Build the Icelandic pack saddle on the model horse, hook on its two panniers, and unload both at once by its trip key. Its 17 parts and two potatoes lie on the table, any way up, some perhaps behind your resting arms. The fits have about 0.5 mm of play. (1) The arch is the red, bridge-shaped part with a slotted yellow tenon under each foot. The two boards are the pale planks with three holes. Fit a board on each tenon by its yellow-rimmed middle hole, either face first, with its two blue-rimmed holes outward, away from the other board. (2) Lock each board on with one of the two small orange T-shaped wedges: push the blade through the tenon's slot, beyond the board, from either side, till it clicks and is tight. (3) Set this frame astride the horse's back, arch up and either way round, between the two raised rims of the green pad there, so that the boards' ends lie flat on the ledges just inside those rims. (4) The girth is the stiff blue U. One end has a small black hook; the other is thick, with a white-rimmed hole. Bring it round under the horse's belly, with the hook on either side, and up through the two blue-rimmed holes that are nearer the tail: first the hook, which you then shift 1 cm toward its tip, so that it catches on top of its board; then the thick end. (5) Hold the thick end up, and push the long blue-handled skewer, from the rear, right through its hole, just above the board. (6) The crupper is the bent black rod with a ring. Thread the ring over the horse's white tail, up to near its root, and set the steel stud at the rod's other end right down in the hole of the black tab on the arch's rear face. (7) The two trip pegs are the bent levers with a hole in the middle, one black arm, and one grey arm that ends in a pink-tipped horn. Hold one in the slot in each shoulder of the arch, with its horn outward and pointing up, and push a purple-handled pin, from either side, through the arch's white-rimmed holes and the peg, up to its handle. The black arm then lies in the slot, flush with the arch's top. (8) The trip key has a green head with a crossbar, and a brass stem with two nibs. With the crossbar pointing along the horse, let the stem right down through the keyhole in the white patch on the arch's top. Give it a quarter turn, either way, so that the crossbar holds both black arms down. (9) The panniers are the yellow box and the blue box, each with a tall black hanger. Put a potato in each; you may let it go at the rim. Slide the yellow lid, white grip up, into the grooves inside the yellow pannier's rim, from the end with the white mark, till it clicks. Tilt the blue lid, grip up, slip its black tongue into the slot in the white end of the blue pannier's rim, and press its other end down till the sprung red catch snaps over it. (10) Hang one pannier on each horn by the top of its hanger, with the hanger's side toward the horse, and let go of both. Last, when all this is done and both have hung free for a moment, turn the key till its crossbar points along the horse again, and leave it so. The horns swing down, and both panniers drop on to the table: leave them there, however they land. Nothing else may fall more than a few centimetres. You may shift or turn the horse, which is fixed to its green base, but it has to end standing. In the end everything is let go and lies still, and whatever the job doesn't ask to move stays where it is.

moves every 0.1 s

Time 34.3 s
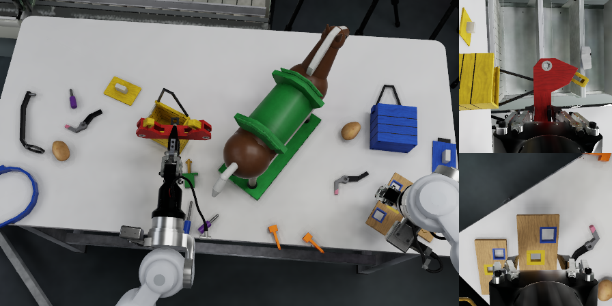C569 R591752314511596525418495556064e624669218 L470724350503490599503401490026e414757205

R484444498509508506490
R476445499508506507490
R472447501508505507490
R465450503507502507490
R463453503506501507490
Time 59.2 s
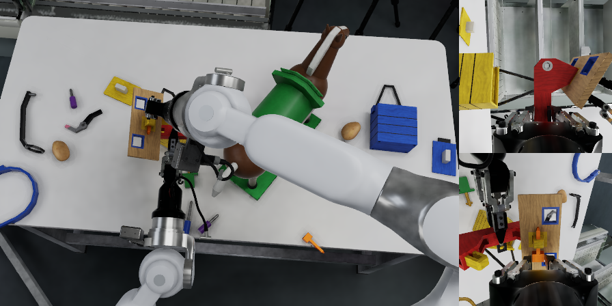C569 R458709352451577541415448496020e571635276 L470724349503490599503401490026e414757205

R498503495
R498503495
R498503495
R499503495
R499502495
R498502495
R498502496
R498502496
R498502496
R498502496
R498502496499500500514
R498502496499500500513
R498502496500499500511
R501499503
R502499503 L501498500
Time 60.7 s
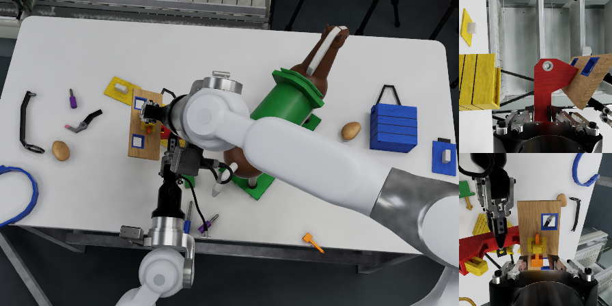C569 R457710350451578540414448496031e571635276 L470725350502490599503401490026e414757205

R501499502
R501499502
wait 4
R505493496
R510485492
R511479490
R510479489
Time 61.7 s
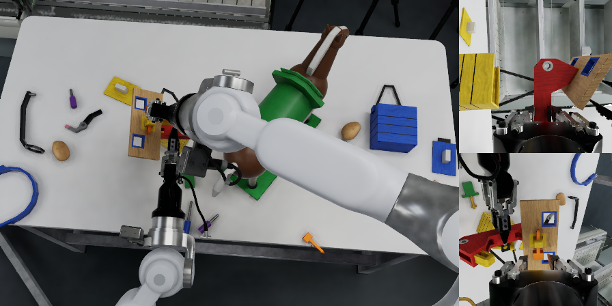C569 R461704348451577541415448497031e575633273 L470724350502490599503401490026e414757205

R516475491
R522470494
R527463498500500500540
R530460499500500500540
R532456501501500500536
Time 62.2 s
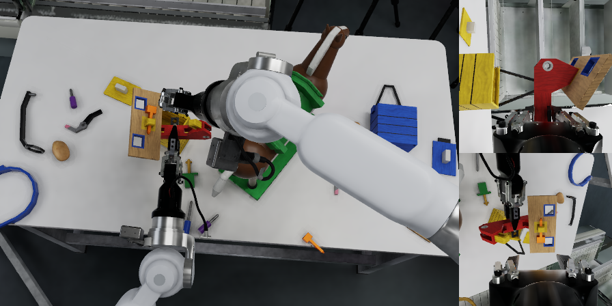C569 R474688345451578539414448496067e584628264 L470724350502490599503401490026e414757205

R533456501501500500517
R532457501501501500507
R533457501
R519473501
R506489502
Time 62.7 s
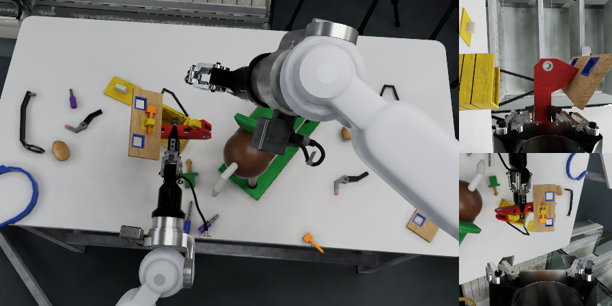C569 R488671345452577541415448497078e592626256 L470724350502490599503401490026e414757205

hold
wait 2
R512505505500501499500e504502498
R546519518500507496500e516508491
R594540532500515492500e531517481
R635564531498520488500e543526471
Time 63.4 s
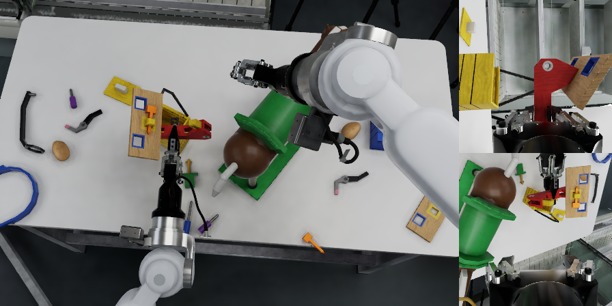C569 R515682353465581547411456509078e599630250 L470724350502490599503401490026e414757205

R661584516495523486500e548534462
R599556502495514492500e529522475
R600565485493513492500e527524472
R634588467491516487500e534535458
R603573469491514492500e526529467
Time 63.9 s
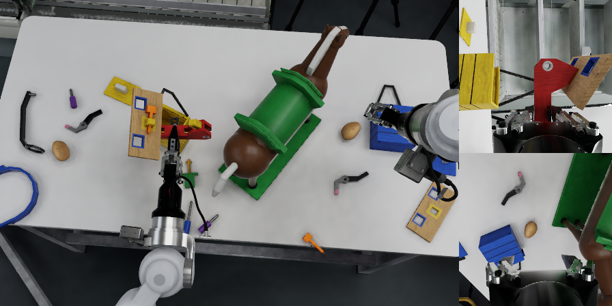C569 R581720347496591542412477541078e616645232 L470724350502490599503401490026e414757205

R579569455490510493500e519527470
R591581438488511490500e521534460
R569568447489510495500e516527469
R541552452491505497500e509520475
R541548452493504495500e509521473
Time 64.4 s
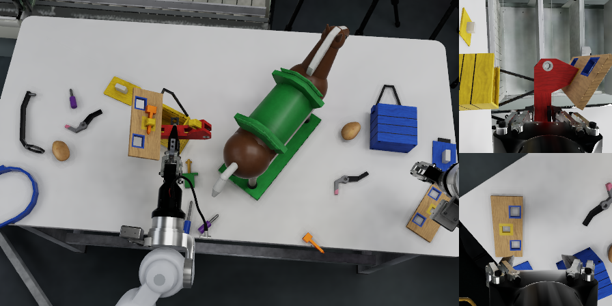C569 R614751322512596526417496555078e623657218 L470724350502490599503401490026e414757205

R535549451492505497500e507520476
R508517482497501500500e502507492
hold
R499499501
R499499501
R499499501
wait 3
R501508502
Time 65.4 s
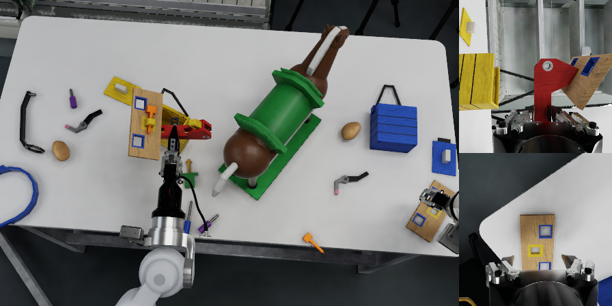C569 R619760313514597521418499558078e624661213 L470724350502490599503401490026e414757205

R502515504
R504518502
R504511500
R503509499
R503509500
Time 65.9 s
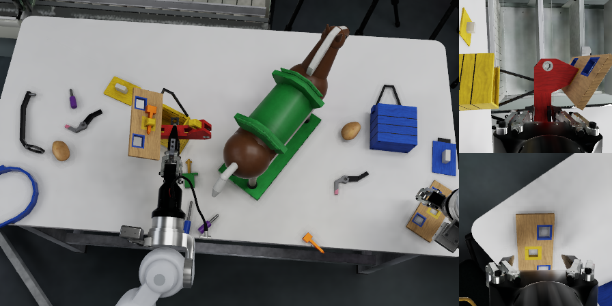C569 R619765315513597522418498558078e624660217 L470724350502490599503401490026e414757205

R503510500
R504509500
R503508500
R503508500e497493508
R503508500e497493509
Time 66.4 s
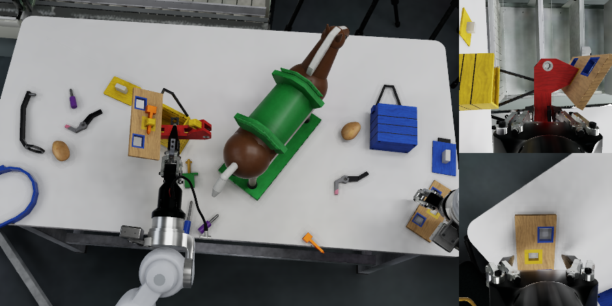C569 R620769316513597521418499558078e623659219 L470724350502490599503401490026e414757205

R503505500
R502503499500501499460
R502502499500501499460
R501502498499500499460
R501502498499500500460
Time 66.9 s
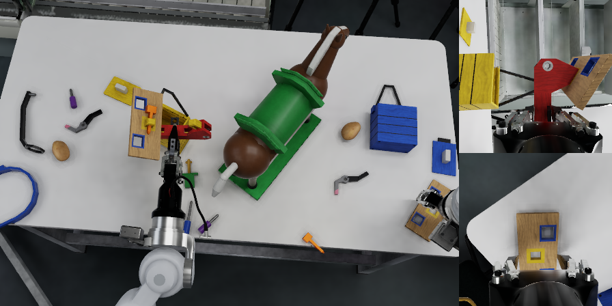C569 R620770316514597522419499558063e623658220 L470724350502490599503401490026e413756205

R501502497499500500460
R501502498499500500460
R501502498
R501502498
R500502498
R500502498
R501502498
R501502498
R500502498
R500502498
R501502498
R501502498
R500502498
R500502498
R501502498
R501491498 L501500501502505505490
R500481498 L501500502503511510490
R499472503 L496502502503512513490
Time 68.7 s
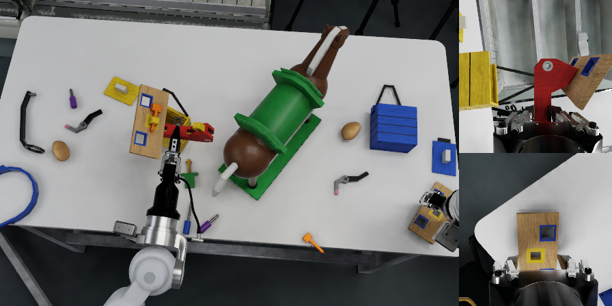C569 R621766314515597519419500558063e623658218 L471725350514488598510401486026e406754206

R498470505 L495500501503512513490
R487471504502497500490 L496500500503511511490
R476472502503495500490 L494500500503510510490
R473475502502494500490 L495502501502508509490
R472476501502494500490e500496495 L494503501502507508490
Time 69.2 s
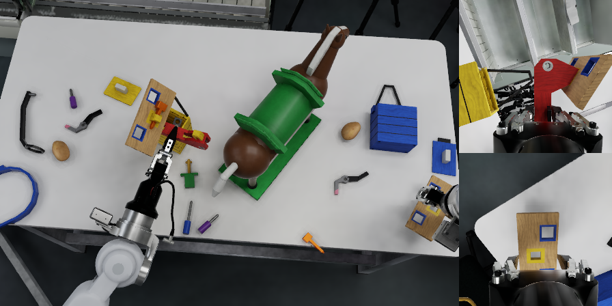C569 R613754314514597522416500554063e624659214 L471725349535486593524406477026e390746207

R470475501503493499490 L496502499502508508490
R468475500503492499490 L494504499502508509490
R479484500502495500490 L495502501501504506490
R479484501502495500490 L494503500501504505490
R474481499502493499490 L496502498501507507490
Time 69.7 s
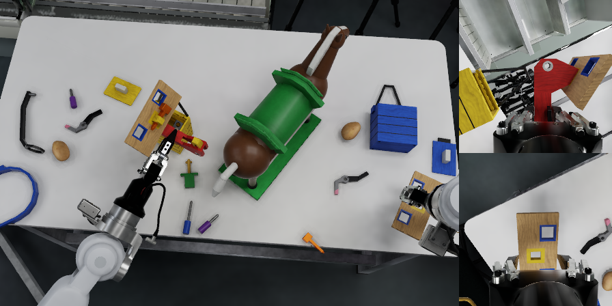C569 R601745313512596525411500545063e624657212 L470725348547488587532410470026e381740208

R468476499503491499490 L492504499502508509490
R479483500502494499490 L494501500501504505490
R479484500503493499490e498491500 L494503500501504505490
R473481499503491499490 L496502496502507507490
R467478498503490498490 L492503497502507509490
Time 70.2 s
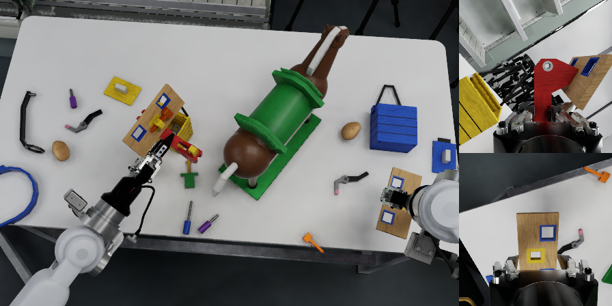C569 R588737312510595530405500532063e623654212 L468726346559491580538415463026e373733210

R479486499502494499490 L494502499501504506490
R478486499503493499490 L494502499501505505490
R472484498503490499490 L495502496501507507490
R466480497504488498490 L490503497502507509490
R478486499503493499490 L493501498502505505490
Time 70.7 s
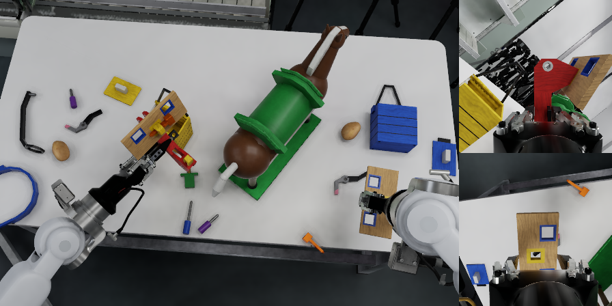C569 R575730311508593535402501518063e622650213 L467727343569496572542421455026e367725212

R477487498503492499490 L493502498501505506490
R471485497504489498490 L494503494501507508490
R465482497505487498490e494480504 L491501494502507509490
R465484496504487498490e493479504 L491502493502508509490
R466485495504487497490 L491501492503509509490
